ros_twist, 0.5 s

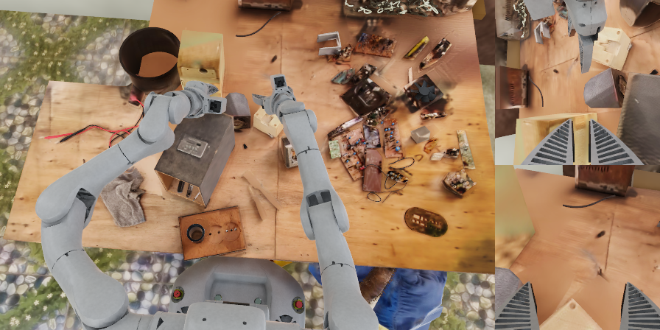R 817 -61 115, 66 19 -73, 30 -95 3, 118. L 709 121 256, 59 -23 -77, -78 5 -62, 20. Camera 31 -29 1407, 36 2 -93, 8 -100 1

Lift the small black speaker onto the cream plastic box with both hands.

right_twist: {linear: {x: 0.000, y: 0.000, z: 0.000}, angular: {x: 0.00, y: 0.00, z: 0.00}}
right_gripper: {position: 0.120}
left_twist: {linear: {x: 0.088, y: -0.018, z: -0.071}, angular: {x: 0.27, y: 0.00, z: -0.15}}
left_gripper: {position: 0.022}
